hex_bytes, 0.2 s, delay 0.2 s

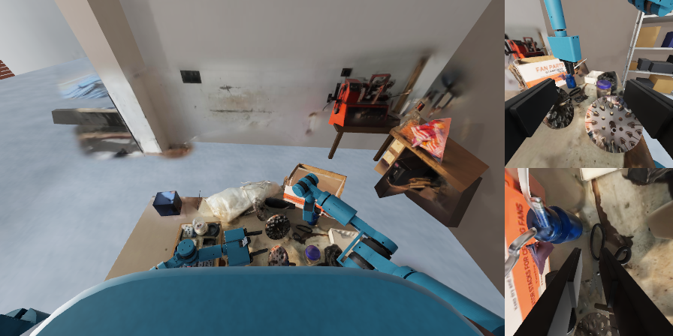R 302 809 456, 18 98 -2, -36 5 -93, 18. L 38 727 289, 96 9 25, 25 1 -97, 71. Base. Camera 936, 0 70 72, 100 0 0

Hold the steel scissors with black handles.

7FA7F47F67F881B7E5BC68048048257FF8197F5015800800800
